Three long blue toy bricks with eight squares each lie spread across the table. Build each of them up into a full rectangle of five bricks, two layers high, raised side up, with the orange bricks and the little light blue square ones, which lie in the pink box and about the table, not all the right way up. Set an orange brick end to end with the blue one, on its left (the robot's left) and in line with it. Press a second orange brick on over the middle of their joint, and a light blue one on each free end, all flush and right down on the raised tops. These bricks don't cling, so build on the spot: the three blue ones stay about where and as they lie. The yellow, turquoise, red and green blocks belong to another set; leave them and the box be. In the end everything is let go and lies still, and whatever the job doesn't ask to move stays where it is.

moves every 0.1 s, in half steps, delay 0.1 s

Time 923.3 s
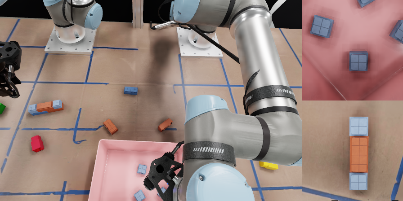C560 R390636334500600500526500403050 L527641249500600500565500576050

L497506500
L497506500
L500506500
L500504500
hold
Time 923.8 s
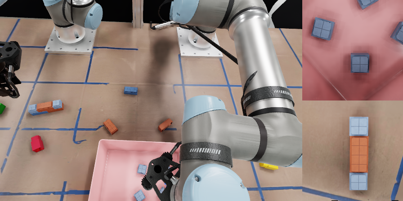C560 R390636334500600500526500403050 L527641249500600500565500576050

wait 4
L500530497
L500600494
L501670496
L501688501
L503652503
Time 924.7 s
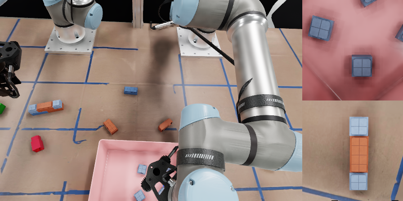C560 R390636334500600500526500403050 L526651248500600500565500576050

L503602505
L503558505
L503530503
L501516501
L503508500
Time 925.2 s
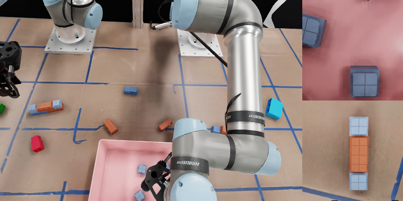C560 R390636334500600500526500403050 L526666249500600500565500576050

L503504500
hold
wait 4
L493504505
L489508509
L485512514
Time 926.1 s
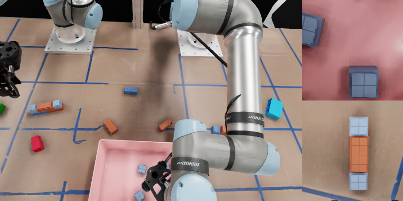C560 R390636334500600500526500403050 L527667249500600500565499576050

L485516511
L486516509
L489514506
L490514505
L492510503
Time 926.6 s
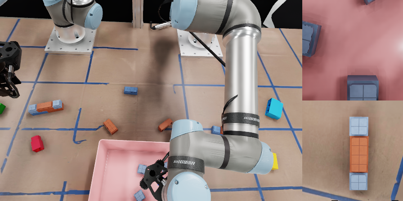C560 R390636334500600500526500403050 L526670251501600501565499576050

L493510502
L494510500
L494512500
L496514502
L496516502
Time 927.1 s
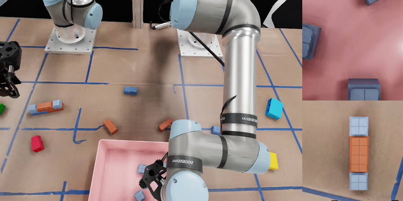C560 R390636334500600500526500403050 L525672251500600500565499576050

L496514502
L496514502
L496512502
L497510500
L497510500
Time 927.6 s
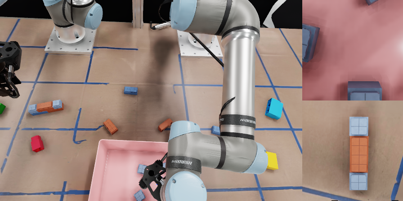C560 R390636334500600500526500403050 L525673251500600500565499576050

L497510500
L497510500
L496510502
L496510502
L496510502
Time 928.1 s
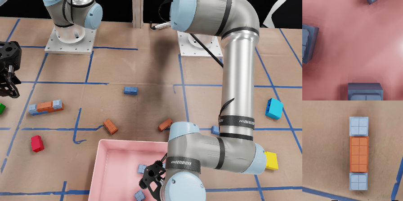C560 R390636334500600500526500403050 L525675251500600500565499576050

L496510502
L497510500
L497508500
L497506500
L496504502
